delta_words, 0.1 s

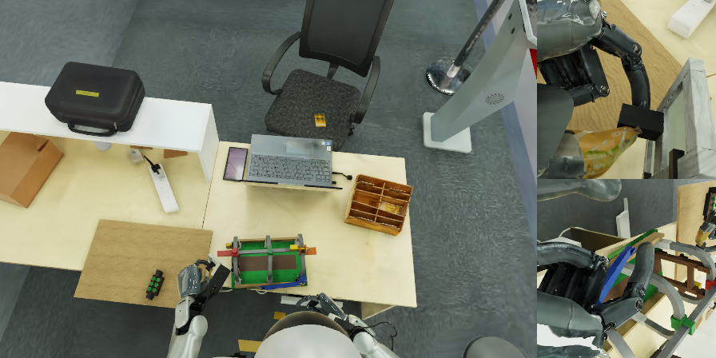R 110 1153 134, -98 15 -16, -20 -25 95, 38, tips 26 106 128, 18 150 137, 2 107 74, -19 110 78, -39 109 74. L -186 1235 297, 46 76 46, 67 5 -75, 15, tips 56 -117 111, 56 -140 128, 28 -105 68, 7 -114 72, -12 -119 68. Camera 1320, 1 89 46, 100 -1 0

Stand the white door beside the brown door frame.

R right 0 tipaway 0 open 3t500500500i500500500r500500500 L right 13 down 1 away 3 tipaway 1 ccw 1 tipright 2 close 15t500500500i500500500r500500500l500500500
